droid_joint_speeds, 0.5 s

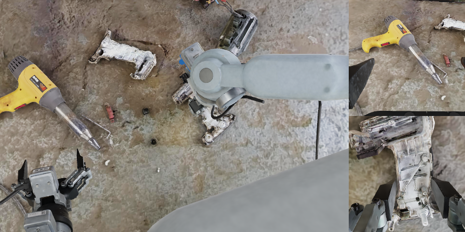R joints -28 57 -53 85 111 -36 56, 322 -117 21, 0 0 -100, 21 -98 0, 43. L joints 115 -73 -30 -122 -12 15 -3, 299 230 210, 80 -8 -60, -12 -99 -2, 101. Camera 106 40 1189, 19 -7 -98, -33 -94 0

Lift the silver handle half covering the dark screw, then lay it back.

[0.15, -0.12, -0.02, 0.16, 0.19, -0.04, 0.09, 1.00, 0.00, 0.00, 0.00, 0.00, 0.00, 0.00, 0.00, 0.00]
